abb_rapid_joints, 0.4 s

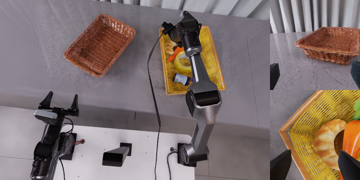R joints 15 126 -124 -5 66 48, 531 -180 113, 49 4 -87, -48 -82 -31, 67. L joints -2 1 1 4 8 -5, 187 282 120, 100 -4 -5, -4 -100 -5, 101. Camera 20 -30 771, 32 2 -95, 9 -100 1
T_ROB_R: MoveAbsJ [14.6,125.7,-124.0,-4.9,65.7,47.8], vmax, fine, tool0;
T_ROB_R: g_MoveTo 66.7;
T_ROB_L: MoveAbsJ [-2.5,1.3,0.8,3.7,7.6,-4.6], vmax, fine, tool0;
T_ROB_L: g_MoveTo 100.8;

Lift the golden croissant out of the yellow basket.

T_ROB_R: MoveAbsJ [14.6,126.9,-123.8,-5.5,65.3,48.5], vmax, fine, tool0;
T_ROB_R: g_MoveTo 60.3;
